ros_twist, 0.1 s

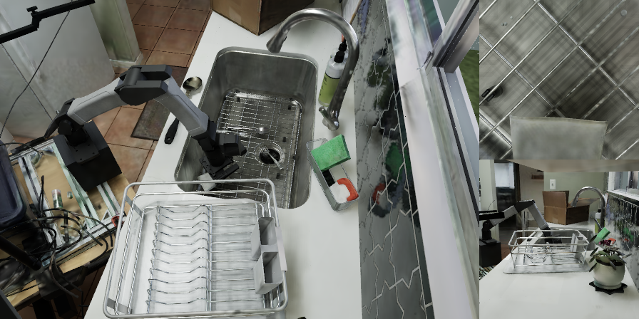R 334 -265 71, 20 2 -98, -3 -100 -2, 64. Camera 36 -862 1093, 34 48 -81, 82 -57 0

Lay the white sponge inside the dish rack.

twist: {linear: {x: 0.000, y: 0.000, z: 0.000}, angular: {x: 0.00, y: 0.00, z: 0.00}}
gripper: {position: 0.050}
